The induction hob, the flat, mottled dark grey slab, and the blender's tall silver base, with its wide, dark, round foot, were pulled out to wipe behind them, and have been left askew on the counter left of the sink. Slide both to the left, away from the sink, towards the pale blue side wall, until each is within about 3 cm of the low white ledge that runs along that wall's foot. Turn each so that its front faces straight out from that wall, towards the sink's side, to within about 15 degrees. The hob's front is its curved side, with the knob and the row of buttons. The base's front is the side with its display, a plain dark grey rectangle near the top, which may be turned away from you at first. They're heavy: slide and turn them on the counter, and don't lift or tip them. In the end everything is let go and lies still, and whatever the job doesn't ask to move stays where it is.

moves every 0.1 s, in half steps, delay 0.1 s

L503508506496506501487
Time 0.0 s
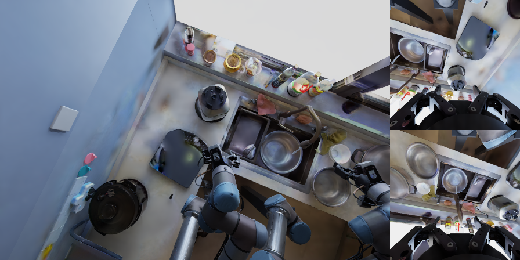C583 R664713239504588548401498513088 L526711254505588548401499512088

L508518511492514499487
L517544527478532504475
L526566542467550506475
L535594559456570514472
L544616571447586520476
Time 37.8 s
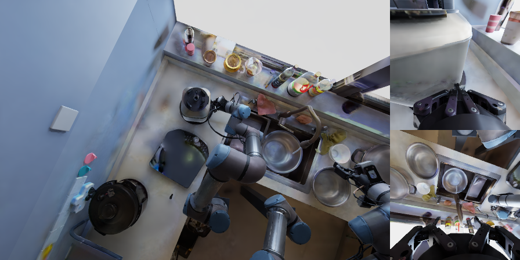C583 R664713239504588548401498513088 L525825340443572538556500583000

hold
L498496502
hold
hold
hold
hold
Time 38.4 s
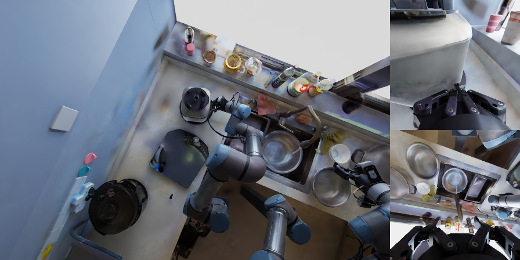C583 R664713239504588548401498513088 L525824341442572538555500583000

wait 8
L498498500
L496494501
L492488503500496502500
L489482506
L485478509500492500500
L482472513502490500500
L475464519502486500500
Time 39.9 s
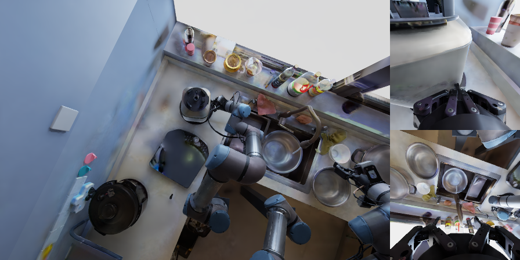C583 R664713239504588548401498513088 L524822341442572537554501584000

L467458522502482500500
L464454523500480500500
L460450524500480500500
L458448524500478500500
L458446524500478502500
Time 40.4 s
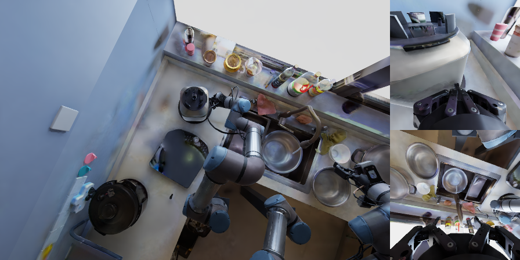C583 R664713239504588548401498513088 L521817344439572532547500588000

L457448522500480502500
L459452520500480502500
L464460517500484500500
L470466512500486500500
L481474508500490500500
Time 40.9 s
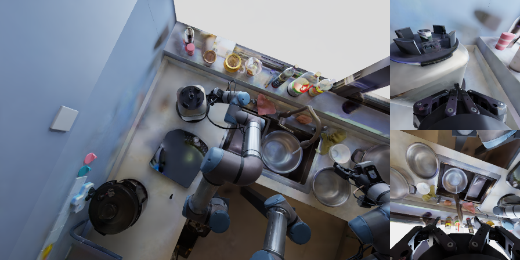C583 R664713239504588548401498513088 L515810347436572526538500593000

L491478506500494500500
L494484503
L496488503
L496492503
L496494501
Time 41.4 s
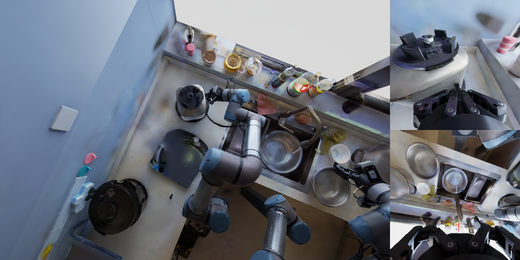C583 R664713239504588548401498513088 L514807348435572524535500594000

L496496501
L496496501
L496498501
L496498501
L496498501
L496498501
L496498501
L496498501
L496498501
L502506502
L509514502
L508548511500486500500
L507584515500474502500
L506614521500462500500
L502632524500454500500
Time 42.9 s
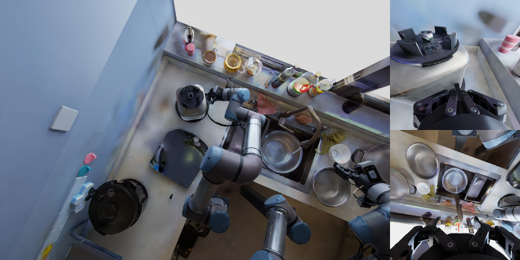C583 R664713239504588548401498513088 L515811349434572521531500595000

L497618519500464500500
L492598510498474500500
L491568504498486500500
L492544499498492500500
L492524499
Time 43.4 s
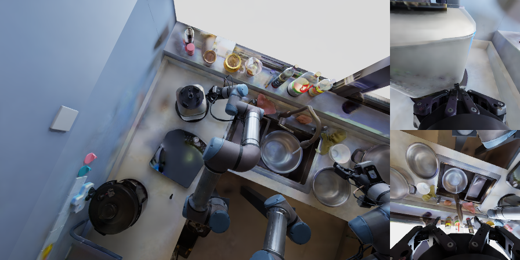C583 R664713239504588548401498513088 L515826352431572510515500599000

L492510499
L490498502
L489490504
L483482505500496500500
L479474508
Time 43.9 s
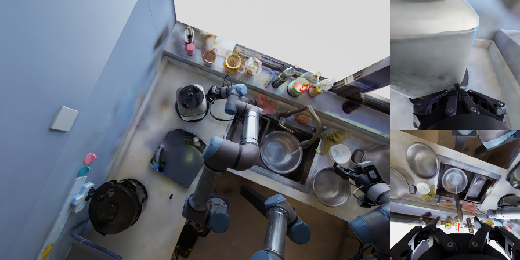C583 R664713239504588548401498513088 L513828352431572509513500599000

L472464511500492500500
L464456513500488500500
L457452512500486500500
L453448513500486500500
L452446513500484502500
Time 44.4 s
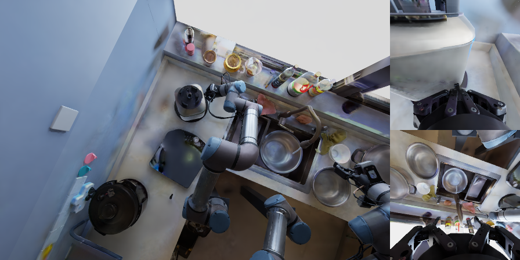C583 R664713239504588548401498513088 L510823353431572506509500600000

L449444511500484502500
L500500500500500500500
hold
L511516496
L513518496
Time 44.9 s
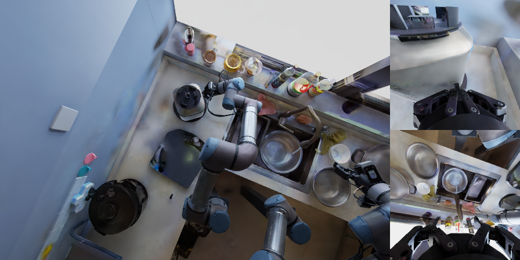C583 R664713239504588548401498513088 L508820354431572504506500600000

L513514496
L510510498
L506508497
L504508497
L502508498
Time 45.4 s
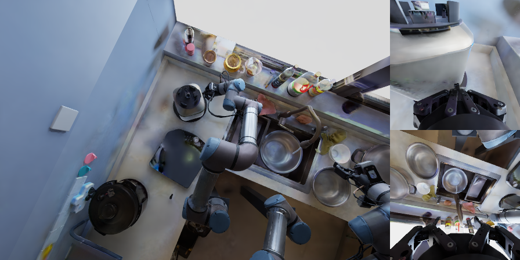C583 R664713239504588548401498513088 L509821354431572505508500600000

L502506500
L502504500
hold
hold
hold
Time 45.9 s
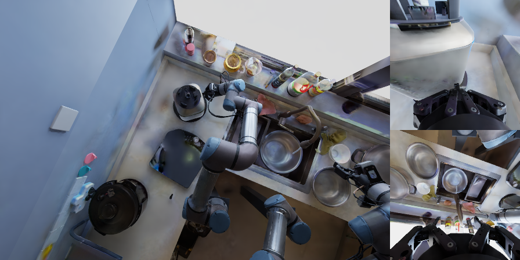C583 R664713239504588548401498513088 L509822353431572505508500600000

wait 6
L496496499
L494492499500502502500
L490486500
L486478501500500502500
L480472504500496500500
L475468507500492500500
L469460508502490500500
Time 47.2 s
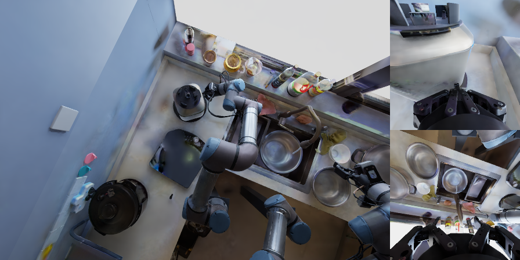C583 R664713239504588548401498513088 L508820353431572505508501600000

L463454511502488500500
L453446511502486500500
L447442510500486502500
L448444507500486502500
L450446507500486502500
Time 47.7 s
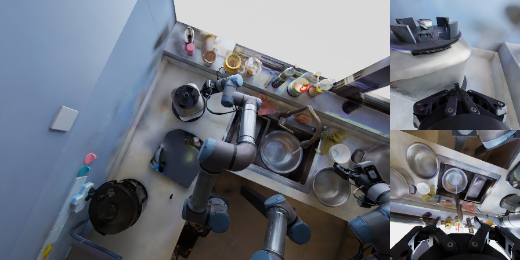C583 R664713239504588548401498513088 L504814355431572501502500600000

L458454504500488500500
L500500500500500500500
L500500500
L510514498
L510514498
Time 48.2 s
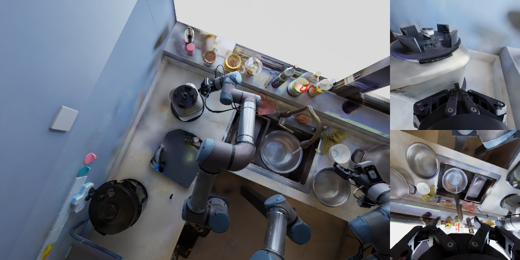C583 R664713239504588548401498513088 L501811356431572499499500600000

L510512498
L508510499
L504508497
L500504498
hold
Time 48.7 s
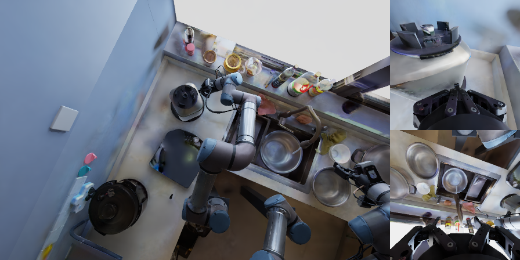C583 R664713239504588548401498513088 L503812355431572500500500600000

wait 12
L507506505
L513516506
L514538508500512500500
L512562508500524500500
L510580508500536500500
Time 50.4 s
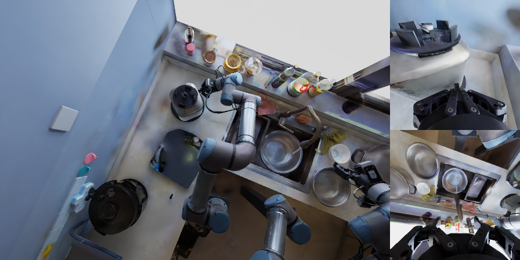C583 R664713239504588548401498513088 L503814356431572501501500600000

L503590508500544500500
L501582504500536502500
L496574499500526502500
L495554497500516502500
L495538495498508500500
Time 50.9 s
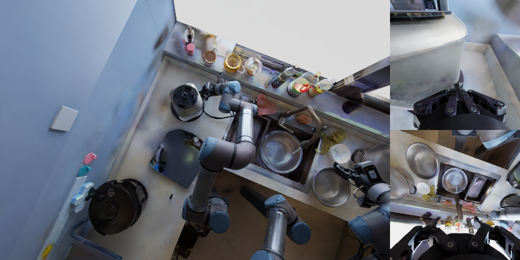C583 R664713239504588548401498513088 L503825357432572513519499598000

L495520497
L493508497
L491498498
L487490498
L484482499500496500500
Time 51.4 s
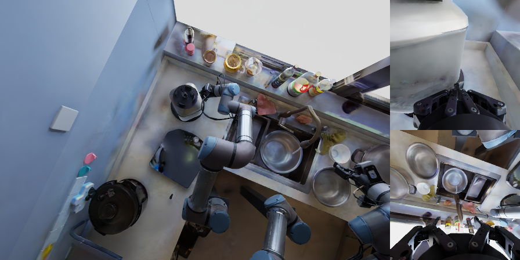C583 R664713239504588548401498513088 L503827357432572515521500598000

L478474502500492500500
L472466503500486500500
L466460504500482500500
L460454505500478500500
L452448503500476502500
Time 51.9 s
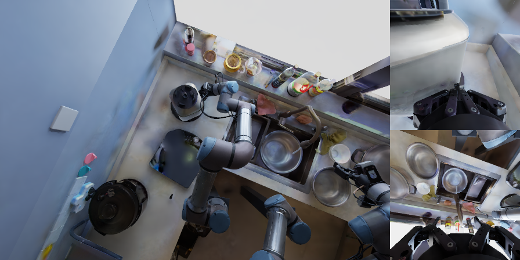C583 R664713239504588548401498513088 L500824357432572512517500599000

L447446501500476502500
L447446501500476502500
L447444499500476500500
L500500500500500500500
L500500500
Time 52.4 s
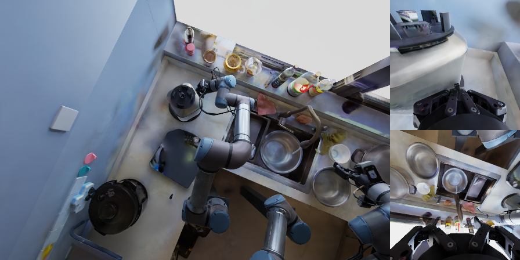C583 R664713239504588548401498513088 L495818358431572505507500600000

L508508501
L516516499
L514514499
L512512500
L508510499
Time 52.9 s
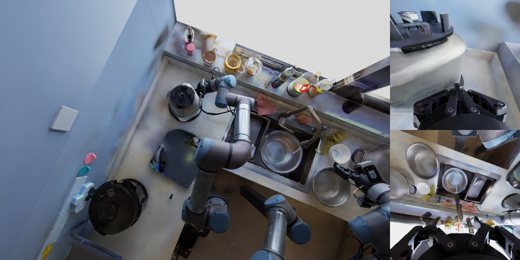C583 R664713239504588548401498513088 L495818358431572506508500600000

L506510499
L504508499
L502506500
L502504500
hold
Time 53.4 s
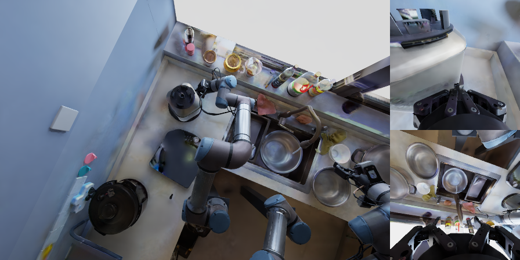C583 R664713239504588548401498513088 L496819358431572506508500600000

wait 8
L497496496
L495494493500504500500
L491488494
L487482496500500500500
L482476499500496500500
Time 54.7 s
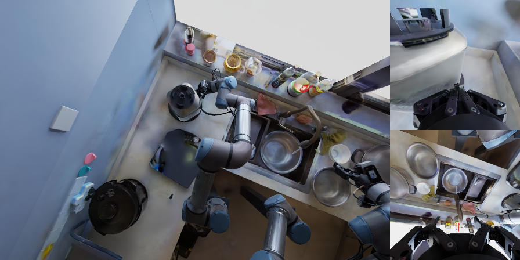C583 R664713239504588548401498513088 L496819358431572506509500600000

L478472500500490500500
L472464501502486500500
L468458502502484500500
L457452500500480500500
L453450498500478500500
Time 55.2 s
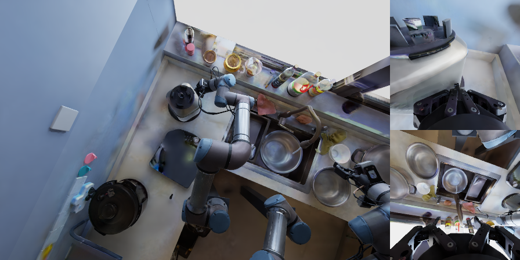C583 R664713239504588548401498513088 L493815358431572503505500600000

L455450498500480500500
L500500500500500500500
L500500500
L510516500
L512516500
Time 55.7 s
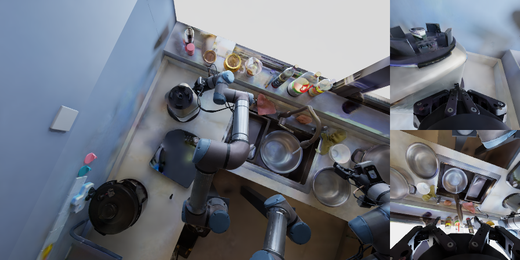C583 R664713239504588548401498513088 L491812358431572500500500600000

L512512500
L508510501
L504506499
L502504500
L502504500
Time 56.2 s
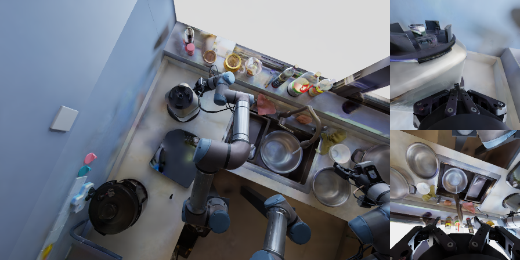C583 R664713239504588548401498513088 L492813358431572501502500600000

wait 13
L498500500
L496500501500504500500
L492494499500500500500
L486488501
L480478500500492500500
L473468499500488500500
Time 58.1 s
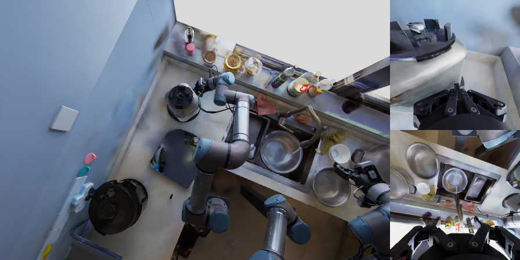C583 R664713239504588548401498513088 L492814358431572501502501600000

L469460499502484500500
L463458499502482500500
L461460497500484502500
L465464496500486502500
L477472498500490502500
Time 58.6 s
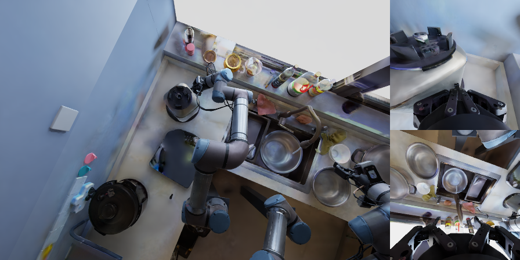C583 R664713239504588548401498513088 L488809358431572497495500600000

L486478501500492500500
L492486501
L494492501
L494496501
L494498499
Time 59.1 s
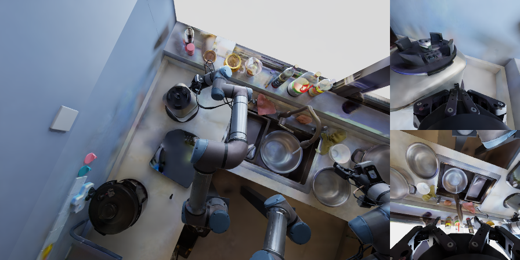C583 R664713239504588548401498513088 L487805358431572494492500600000

L494500499
L494500499
L494500499
L494500499
L494500499
L493500497
L493500497
L495500497
L495500497
L506502501500506500500
L517502505500510500500
L540504497500528502500
L565504490500544500500
L586508468500562500500
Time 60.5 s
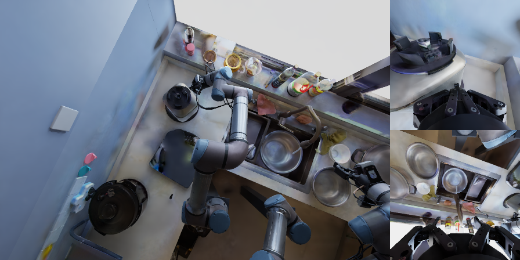C583 R664713239504588548401498513088 L488806358431572497496500600000

L597512444500578500500
L597520419500586500500
L594526402500590502500
L577532386502590502500
L561538375502588502500
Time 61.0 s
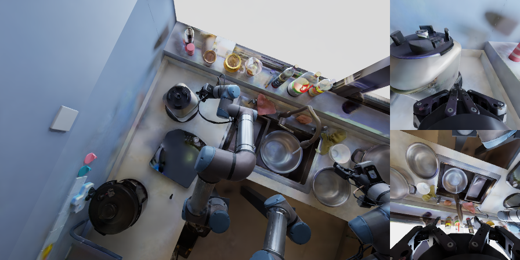C583 R664713239504588548401498513088 L502809350435572523534501594000

L537546369502586500500
L518550367502586500500
L500560376502578500500
L488570388502570502500
L480570414502554502500
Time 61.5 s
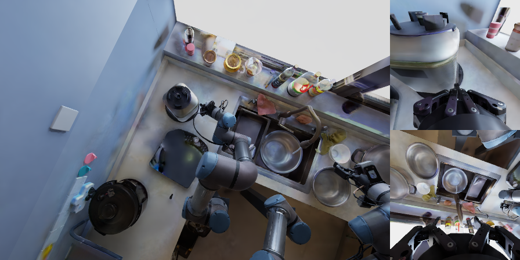C583 R664713239504588548401498513088 L507818331452572549571500570000

L478572435500540502500
L477556464500524500500
L477544486500514500500
L479530498500506500500
L484520503
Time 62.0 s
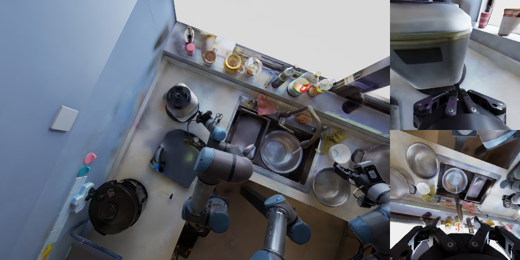C583 R664713239504588548401498513088 L504827323462572558584500554000

L489508506
L491498508
L494490511
L494482513
L493476518
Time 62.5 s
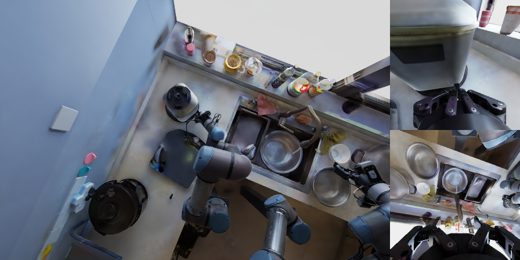C583 R664713239504588548401498513088 L502828323462572558584500554000

L492468524500496500500
L489462530500494500500
L484452537502490500500
L481446542502488500500
L478442545502486500500
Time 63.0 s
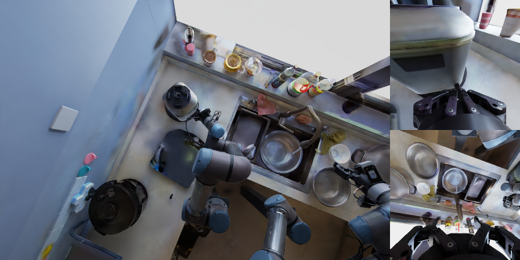C583 R664713239504588548401498513088 L502825326462573557583501555000

L500500500500500500500
hold
L504512487
L503514485
L504516487
